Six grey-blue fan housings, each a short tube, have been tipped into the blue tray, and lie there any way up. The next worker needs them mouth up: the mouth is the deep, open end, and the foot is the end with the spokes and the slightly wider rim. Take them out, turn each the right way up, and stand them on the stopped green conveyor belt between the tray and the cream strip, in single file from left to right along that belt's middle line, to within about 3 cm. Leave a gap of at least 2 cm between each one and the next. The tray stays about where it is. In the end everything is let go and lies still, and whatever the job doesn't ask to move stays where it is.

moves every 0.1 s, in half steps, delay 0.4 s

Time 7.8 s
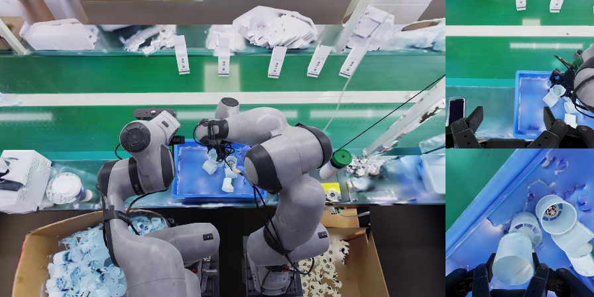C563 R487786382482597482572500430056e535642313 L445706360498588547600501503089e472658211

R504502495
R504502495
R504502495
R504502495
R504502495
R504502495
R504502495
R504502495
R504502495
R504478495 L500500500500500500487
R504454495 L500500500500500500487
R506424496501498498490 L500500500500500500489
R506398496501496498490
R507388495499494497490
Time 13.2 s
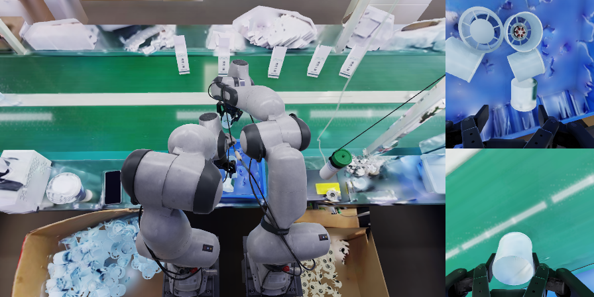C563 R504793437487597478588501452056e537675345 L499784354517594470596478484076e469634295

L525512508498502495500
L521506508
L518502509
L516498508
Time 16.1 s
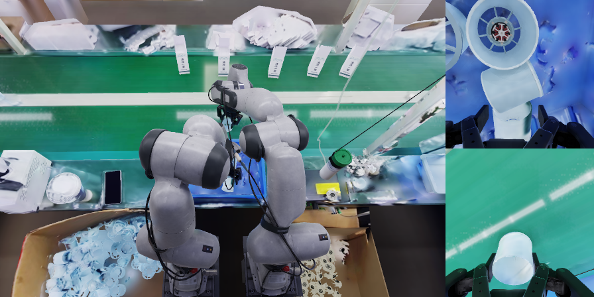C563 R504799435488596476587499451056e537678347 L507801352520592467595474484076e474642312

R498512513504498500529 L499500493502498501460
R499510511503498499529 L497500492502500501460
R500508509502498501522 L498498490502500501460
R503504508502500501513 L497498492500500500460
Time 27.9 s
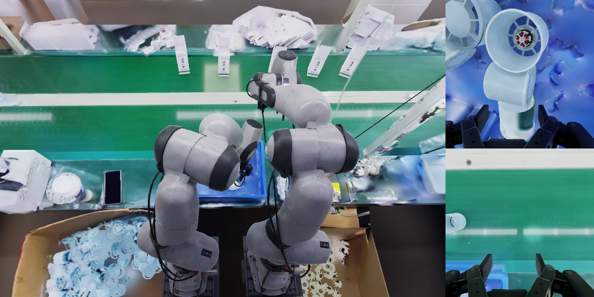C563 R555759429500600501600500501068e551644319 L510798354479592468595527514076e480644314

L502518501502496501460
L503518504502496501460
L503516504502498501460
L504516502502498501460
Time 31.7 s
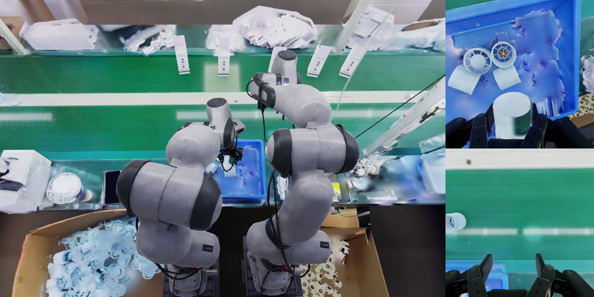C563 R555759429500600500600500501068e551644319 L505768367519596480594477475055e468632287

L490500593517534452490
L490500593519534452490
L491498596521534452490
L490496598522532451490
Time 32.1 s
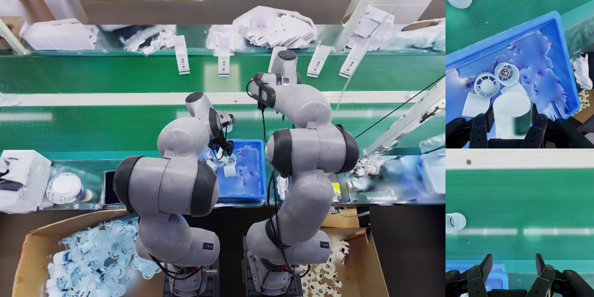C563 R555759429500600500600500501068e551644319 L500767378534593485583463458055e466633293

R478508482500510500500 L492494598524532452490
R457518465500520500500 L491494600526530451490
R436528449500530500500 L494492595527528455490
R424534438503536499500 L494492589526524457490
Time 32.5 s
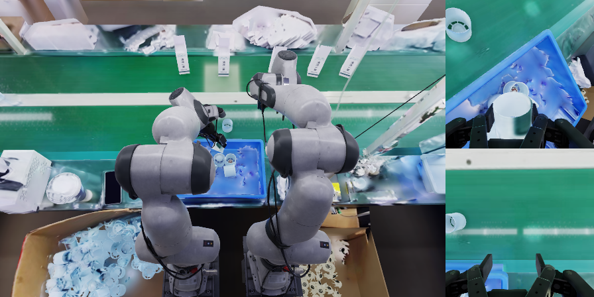C563 R555759429500600500600500501068e551644319 L496769390549587488567454441055e464637304

R426532437504536500500 L499488580524522460490
R430530434504538500500 L501486576524520460490
R432528433504540500500 L501484576524518460490
R436528435504540500500 L501484574523518462490
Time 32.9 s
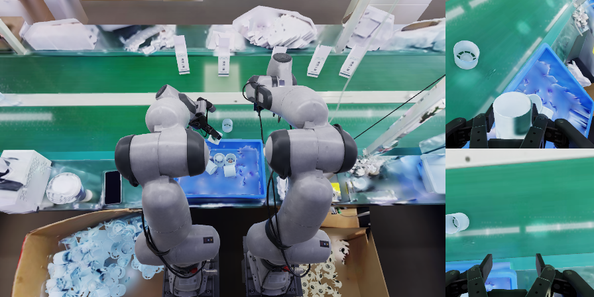C563 R549762425500600499600500493068e550644318 L492770403562578491550453427055e460643315

R434528434504540500500 L501486576526516461490
R432530435506540501500 L501486579527516462490
R435528437506540501500 L501486576527516462490
R433528436506540501500 L501490576528516460490
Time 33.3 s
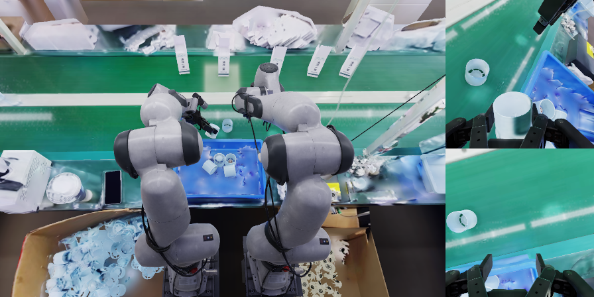C563 R537767417500600498597499475068e546642315 L489771412570571493537456418055e455649323

R433528436504542500500 L498492577528514460490
R437528438504540500500 L496494576528514460490
R435528437504540500500 L495500573530512461490
R435528437506542501500 L496506572533512460490
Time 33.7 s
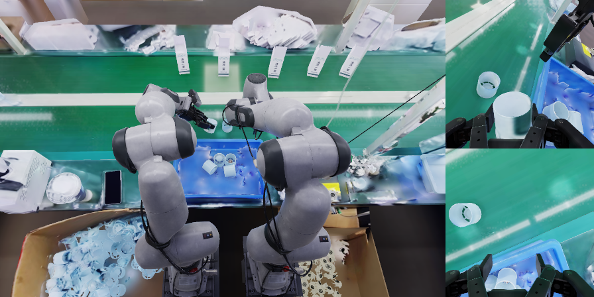C563 R528771410501600498592499460068e544640312 L486772419577564495527461412055e451655329

R438528441506540501500 L498508568532510462490
R436528440506540501500 L500516558533510460490
R440526441504540500500 L503518548532508462490
R446524447504536500500 L505518540529508463490
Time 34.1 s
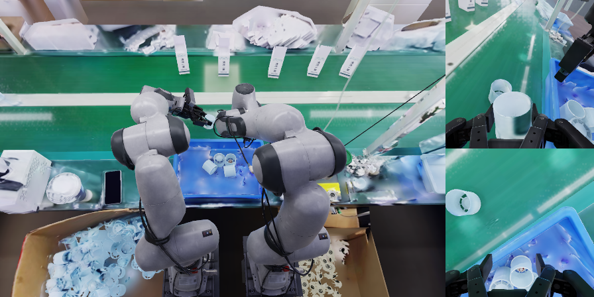C563 R516777401501600498581498441068e540639310 L484776428584554497516470406055e445666336

R460516458504530500500 L504506533525506468490
R469514467504524500500 L505500531524504469490
R476512472504522500500 L505494527520502472490
R478510476506518501500 L504488524519500474490
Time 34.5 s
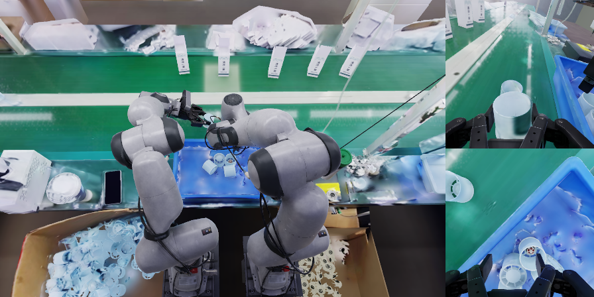C563 R505781392501600498569498427068e537639308 L483783433590545499508481402055e440677342

R482510478506516501500 L503486521517500475490
R485510481504514502500 L504482520516500477490
R488508483504512502500 L504478520515500478490
R489508486504512502500 L504476520514500480490
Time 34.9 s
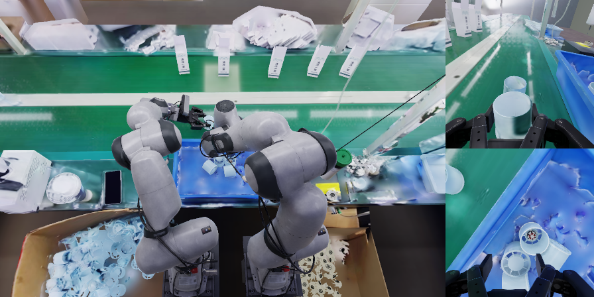C563 R499784387501600498560498420068e535639308 L483789435593538499504489401055e437686344

R486508487504512502500 L502476519514500480490
R486508487504510502500 L502476519512498479490
R490508488504508502500 L502472519511498481490
R495506493504506502500 L500468518509498482490
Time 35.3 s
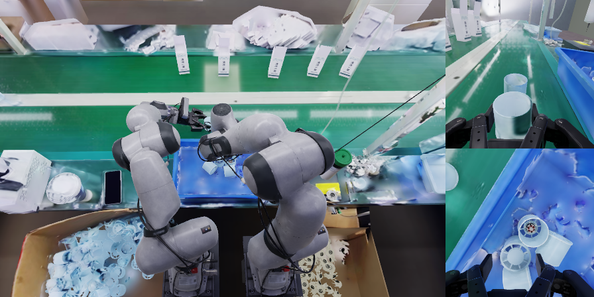C563 R497785385501600499556498417068e534639307 L483792435594534500502493400055e435690345

R500506496504506502500 L500464518509498482490
R501504498504504502500 L500462518508498484490
R501504498 L501462516508498484490
R501504498 L501462516508498484490
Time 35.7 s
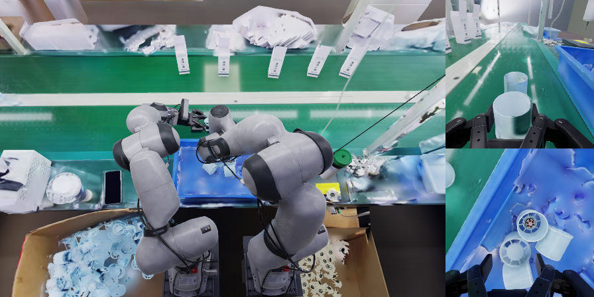C563 R495785383501600499553498415068e534639307 L483794435594533500502495400055e434692346

R502504496 L500470513506498487490
R502502496 L498482508504498491490
L500492504
hold
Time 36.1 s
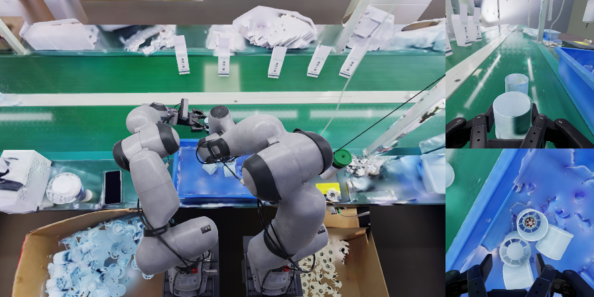C563 R495785383501600499553499415068e533639307 L484793436595530501502497400055e434693346

hold
hold
hold
hold
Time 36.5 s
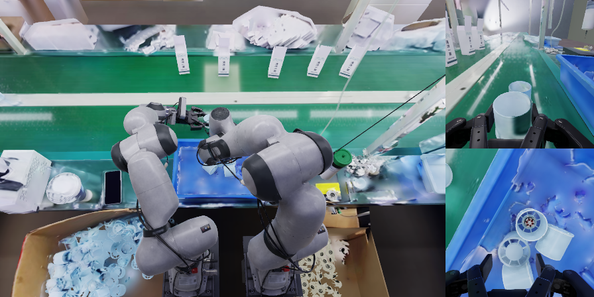C563 R495786383501600500552500414068e533639307 L483790437597525502503499400055e433694345

hold
hold
hold
hold
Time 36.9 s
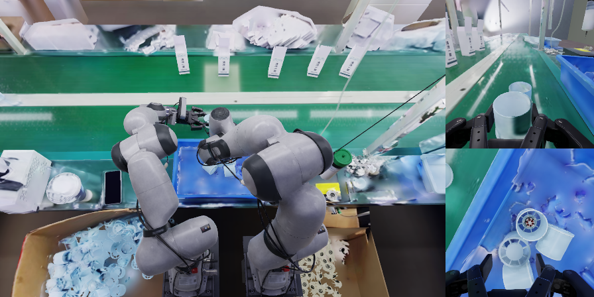C563 R495786383501600500552500414068e534639307 L484790437597525502503499400055e432694345

R489502490500492500508 L500508500
R476502481498484499508 L498516499
R459502471498470499506 L498524499
R447502463496462498500 L497534501
R444516459496456498500 L496538500
R449526459495456497500 L495538502
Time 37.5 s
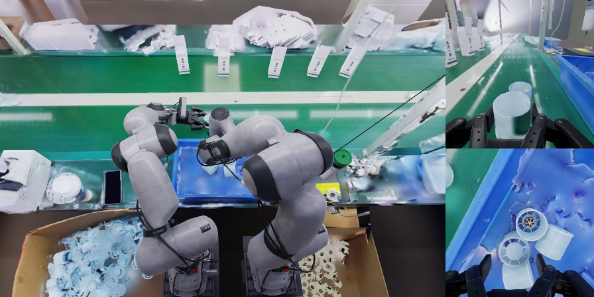C563 R494786382501600500552500415074e533639306 L484790437597525502503499400055e432694345

R465526472495466497500 L495530502
R478538485496478498500 L494526504
R488546497496488498500 L495520502
R493550501497492501500 L495518502
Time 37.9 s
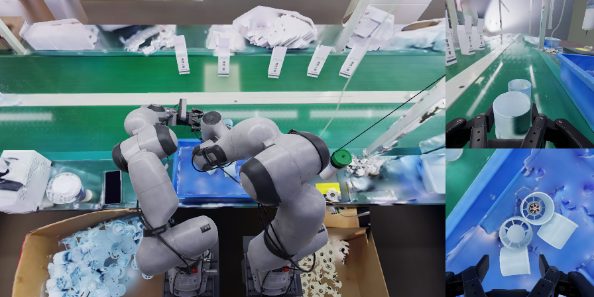C563 R487786377502600500566499425077e532639306 L484792437597524502503499400055e432696346

R491550505497494501500 L496518500
R490546506 L496518500
R492536507 L496516500
R492532512 L496516500
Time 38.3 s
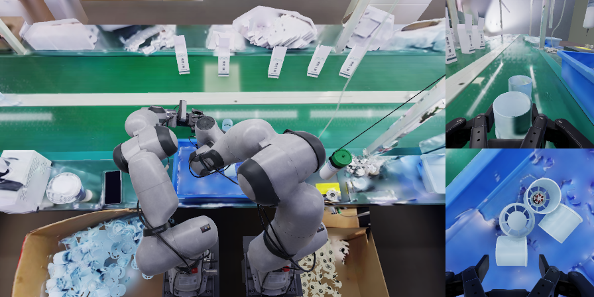C563 R484789373503600499573497432077e530640307 L483795437597524503503499400055e432698346

R494530513 L496516500
R493532514 L496516500
R493532514 L496514498
R493528514 L498514499
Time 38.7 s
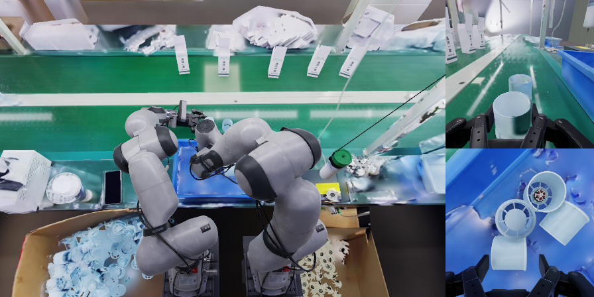C563 R484794372503600498574497433077e529641309 L483795437597524503503499400055e432699346

R493526514 L499512497
R495522515 L499510497
R494520517 L499508497
R494518517500500500460 L498506499498502504519
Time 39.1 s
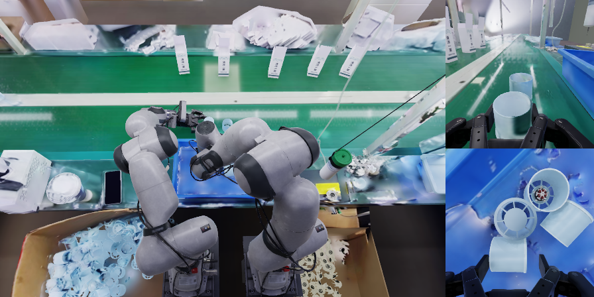C563 R484796372503600498574497433077e528642311 L483796437597524503503499400055e432700346

R494518517500500500460 L498504499499500502519
R492518516500500500460 L497502501499500502519
R492518516500500500460 L500502500499500502513
R493516514500500500460
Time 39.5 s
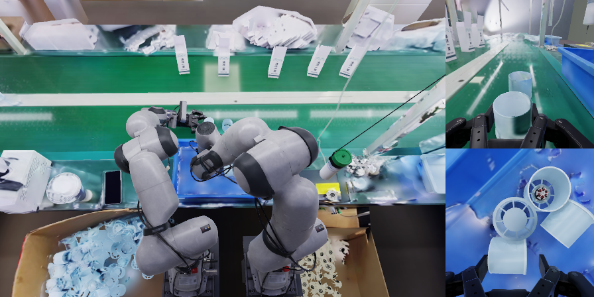C563 R484796372503600498574497433075e528643311 L483797437597525502503499400055e432700347

R496516509500500500460
R497516505500500500460
R499516502499500502460
R499516502
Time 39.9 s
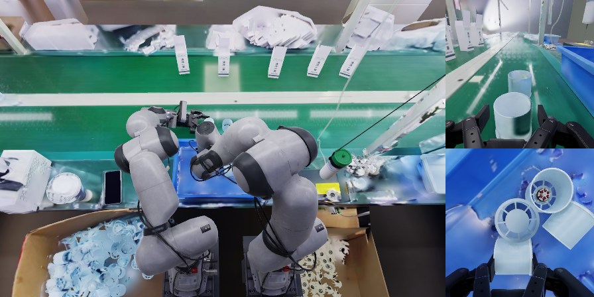C563 R483797373503600499574497433053e528643312 L483797437597526502502499400074e432700347

R499516502
R499516502
R499516502
R499516502
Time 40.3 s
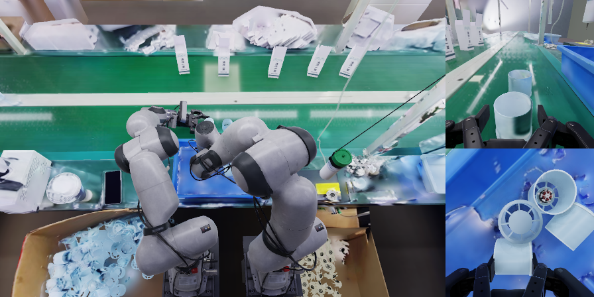C563 R483797374503600499575497433053e527643312 L483797437597526502502499400074e432700347

R499516502
R499516502
R499516502
R499516502
R499516502
R499516502
R499516502
R499490502 L482484500
R499464502 L467470499
R499426502498494513490 L454440493497502505500
R500388500497490523490 L446412482497506510500
R511368514498484535490 L460384469493512519506
R525358526502478541490 L477368451490516524506
R539370539505476545490 L499362439489518528505
R544384546504474546490 L515366429487520531500
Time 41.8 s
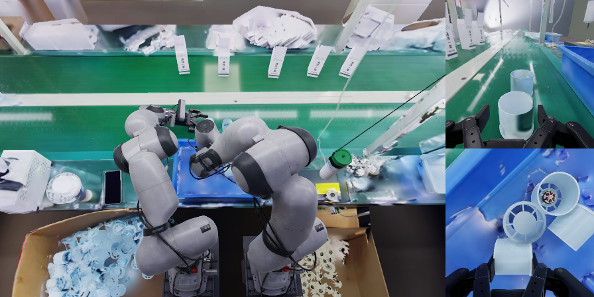C563 R482794375500600499575499434053e528642311 L480795438596528502503499400074e432698346

R542396552506474547490 L525372423486520533500
R531402560507472550490 L528376420484520532500
R522404569510472552490 L528380420485520531500
R519404574512474553490 L524382418483520530500
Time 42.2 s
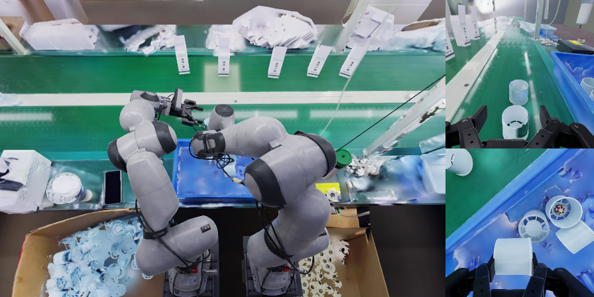C563 R484778384480598500579516440053e535637304 L475779437592540496497496400080e434684342

R517404579514476554490 L522384419483520530500
R517406584514476554490 L520384423483520530500
R512412584515478552490 L520392427485520526500
R510418585516480550490 L519400434484518523500
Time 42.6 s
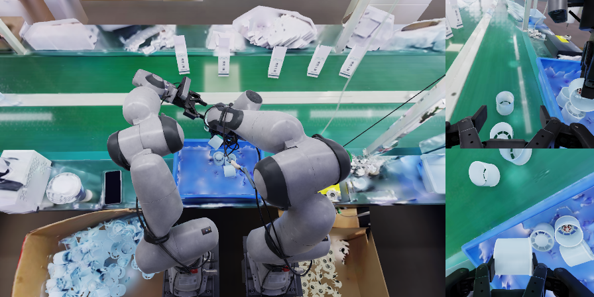C563 R490768393462592499579533449053e540636302 L479763432584553486490490401080e441669337

R499440562513484537490 L510434447488512514500
R489458537507490526490 L502464461492508507500
R480470514505492518490 L495486473493506501500
R474472503505494513490 L492498476494504499500
